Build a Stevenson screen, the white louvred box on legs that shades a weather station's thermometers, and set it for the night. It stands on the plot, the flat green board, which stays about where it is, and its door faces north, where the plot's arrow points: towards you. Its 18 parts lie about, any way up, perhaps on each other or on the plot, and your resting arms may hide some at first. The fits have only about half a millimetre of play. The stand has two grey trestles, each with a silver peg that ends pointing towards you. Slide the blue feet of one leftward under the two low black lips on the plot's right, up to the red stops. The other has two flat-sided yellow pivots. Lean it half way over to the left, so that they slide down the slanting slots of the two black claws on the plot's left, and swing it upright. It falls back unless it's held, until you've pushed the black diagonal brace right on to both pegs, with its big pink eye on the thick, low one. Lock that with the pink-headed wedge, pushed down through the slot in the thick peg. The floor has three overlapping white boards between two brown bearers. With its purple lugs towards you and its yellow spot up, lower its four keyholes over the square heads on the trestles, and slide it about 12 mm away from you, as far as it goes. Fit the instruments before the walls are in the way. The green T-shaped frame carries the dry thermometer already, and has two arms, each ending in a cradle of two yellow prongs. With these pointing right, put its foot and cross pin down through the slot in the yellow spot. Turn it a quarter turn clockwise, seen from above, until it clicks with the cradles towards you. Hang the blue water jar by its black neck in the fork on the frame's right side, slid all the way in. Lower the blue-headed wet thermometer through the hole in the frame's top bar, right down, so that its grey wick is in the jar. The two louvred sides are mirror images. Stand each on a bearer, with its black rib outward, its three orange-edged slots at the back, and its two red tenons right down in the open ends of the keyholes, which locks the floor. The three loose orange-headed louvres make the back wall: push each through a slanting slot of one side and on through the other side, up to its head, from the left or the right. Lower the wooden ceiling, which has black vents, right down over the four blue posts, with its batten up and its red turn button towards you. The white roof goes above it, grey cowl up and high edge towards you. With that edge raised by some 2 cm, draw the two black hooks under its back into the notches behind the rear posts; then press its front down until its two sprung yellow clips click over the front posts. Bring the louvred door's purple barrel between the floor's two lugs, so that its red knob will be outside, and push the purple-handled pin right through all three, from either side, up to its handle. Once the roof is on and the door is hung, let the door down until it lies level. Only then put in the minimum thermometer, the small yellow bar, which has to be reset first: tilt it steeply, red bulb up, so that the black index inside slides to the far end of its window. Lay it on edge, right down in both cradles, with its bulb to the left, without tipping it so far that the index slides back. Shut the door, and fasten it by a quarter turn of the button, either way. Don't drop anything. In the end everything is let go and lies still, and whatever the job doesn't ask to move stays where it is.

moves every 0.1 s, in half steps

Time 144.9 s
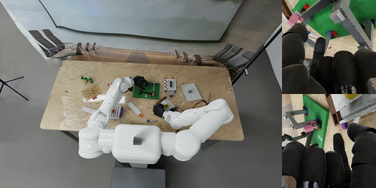C562 R531814381513594533582508443019e599711332 L503800422557572461540517590025e426759336

R517500473477520513500
R519500473477520515500
R517498475479518513500
R513500481483516511500
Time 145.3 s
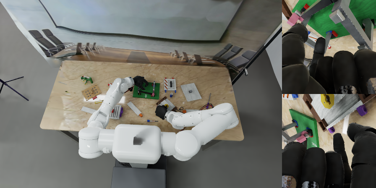C562 R535815374508599514573504431019e604710326 L503800422557572461540517590025e426759336

R507498488486514509500
R506498494492508504500
R504498494494504504500
R506500492492506506500
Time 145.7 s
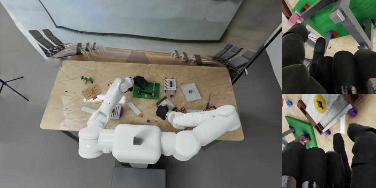C562 R537815372504600507568502427019e606709324 L503800422557572461540517590025e426759336

R506500492490508507500
R506500492490508505500
R506498492492508504500
R504498496496506504500
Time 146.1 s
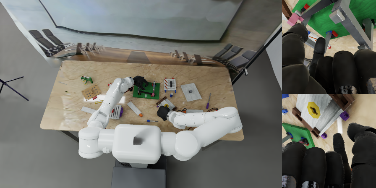C562 R538816370501600500564499423019e607709321 L503800422557572461540517590025e426759336

hold
hold
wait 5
R509524510
R517548521
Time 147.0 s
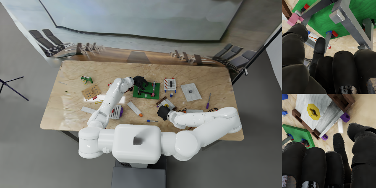C562 R539818371500600500563500423019e607710322 L503800422557572461540517590025e426759336

R519548519
R515534513
R504520504500500500495
R498512500500500500495
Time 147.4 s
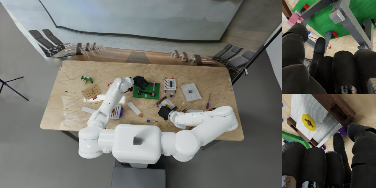C562 R541825373500600500563500422018e605714325 L503800422557572461540517590025e426759336

R492510496500498500493
R492508496500498500494
R494504496500500500490
R496502500500500500493
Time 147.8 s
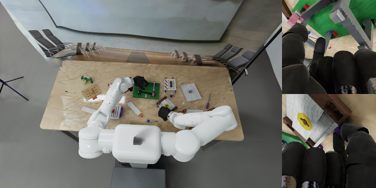C562 R540826373500600500563500423006e604715325 L503800422557572461540517590025e426759336

R498500500
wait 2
R498482500
R498464500
R500456502
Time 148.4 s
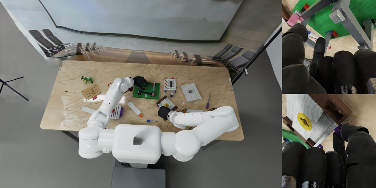C562 R540821372499600499563500423006e605712324 L503800422557572461540517590025e426759336

R500456502
R500472502
R500490504
hold
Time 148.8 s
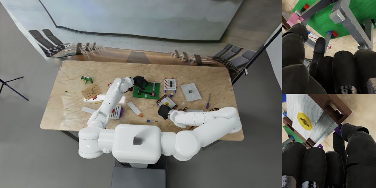C562 R540817373499600500563500423006e607709321 L503800422557572461540517590025e425759336

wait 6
R489458517502490500499 L493456512514494499500
R478416531504480500499 L483412525526488499500
R473394548508478502499 L476390529530484498500
R473398548508478502499 L473394527530484498500
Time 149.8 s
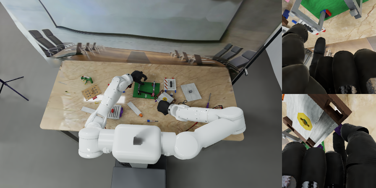C562 R536803378500600501574500432006e609703319 L500783427560577479532501595025e422760334

R474422543506480502499 L479412521526486499500
R476446537504484502499 L481426519520488499500
R478460533504484500499 L483432517518490499500
R483474523504488502499 L487458511512494499500
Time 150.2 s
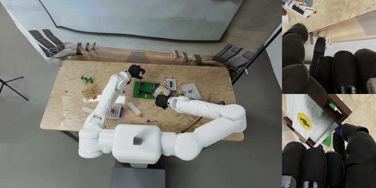C562 R532792384500600504581502442006e608698320 L497768431562578495525487596025e419760332

R481484527502486502499 L489458511512492499500
R478492533500482500499 L485444517516490501500
R472490542502480500499 L485430517518490499500e486490507
R466496546502474500499 L487434513510490497500
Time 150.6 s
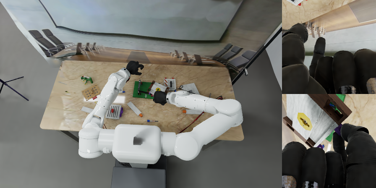C562 R527791391499600504589503454006e603697327 L495757434562578506518478596025e418759333

R461500550500468500499 L492440506502494500500
R457500554498468498499 L498458500494498500500
R457500556496470498499 L502472496490498499500
R455506557496470498499 L507490490482500497500
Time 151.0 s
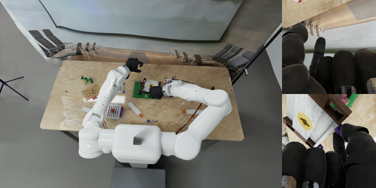C562 R519791400499600502596501474006e593696339 L494750433562578504516482597025e418757336

R455512557494470498499 L511496487478504497500
R472532538496482500499 L511504487474504497500
R489548521 L511510483470504498500
R500536502 L513512481468506498500
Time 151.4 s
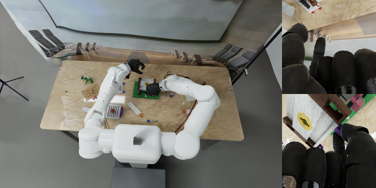C562 R514796408500600500599500487006e582701348 L497752429563576486520501598025e421755340

R498514496 L515512483468506498500
L515514483468504498500
R496500498 L515514483468504498500
R496500498 L513514483468506498500
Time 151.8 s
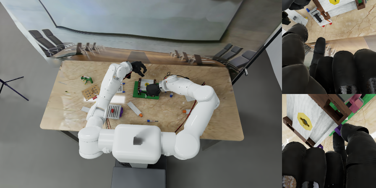C562 R514797408500600499599500487006e582702348 L500755425563570466524524594025e425752344

R496502498 L513512483468506498500
R496502498 L508506492482502499500
R496500496 L508506494484502499500
R496500496 L509510487480504497500
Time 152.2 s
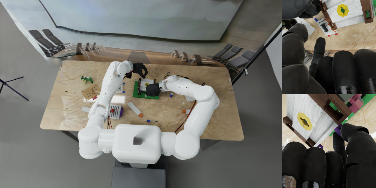C562 R514797408500600499599500487006e581702349 L502757421562561451528541587025e428749347

R496500496 L509510489480502497500
L504506496488500499500
L504504496490502501500
L506506492486502501500
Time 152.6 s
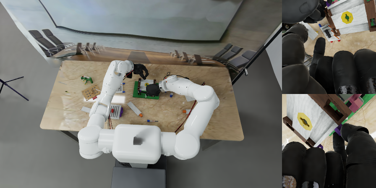C562 R514797408500600499599500487006e581702349 L503759419562556444530549582025e430748348

L508506492484502499500
L508508492484502499500
L506506494488502499500
L504502498
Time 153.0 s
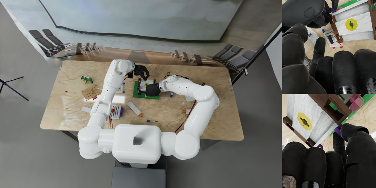C562 R514797408500600499599500487006e581702349 L504760418561550438531556576025e432746349

hold
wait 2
R500506502500500498499
R498512504
R498514504
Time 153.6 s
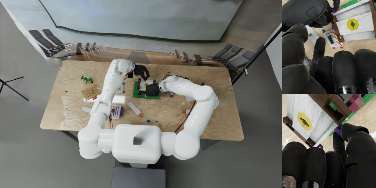C562 R513799408500600499599499487006e581703349 L504760418561549438531557576025e432746350

R500516502
R500510500
R500508500
R500508500
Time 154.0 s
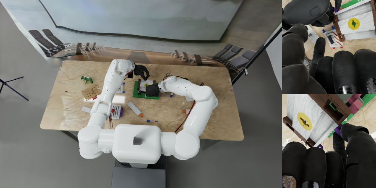C562 R513801408500600499599500487005e580704349 L504760418561549438531557576025e432746350

R500510500
R502512500
R502512500
R502512500
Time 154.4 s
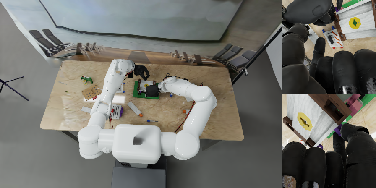C562 R513802408500600499599500487005e580705350 L504760418561549438531557576025e432746350

R500508500
R502504500
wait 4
R502502502
R502502506
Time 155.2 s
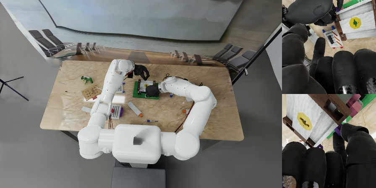C562 R513803409500600499599500487005e579706350 L504760418561549438531557576025e432746350

R502502508
R500500508
R500500508
R501500510
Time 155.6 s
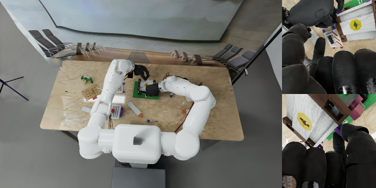C562 R514803410501600499599499487005e578706350 L504760418561549438531557576025e432746350

R501500510
R500500508
R500500504
hold
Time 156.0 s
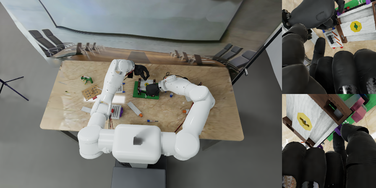C562 R514803411501600499599499487005e577707351 L504760418561549438531557576025e432746350

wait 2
R500498506502500500514
R502496508502500500509
R503494510500500500510
R500492508500500500509
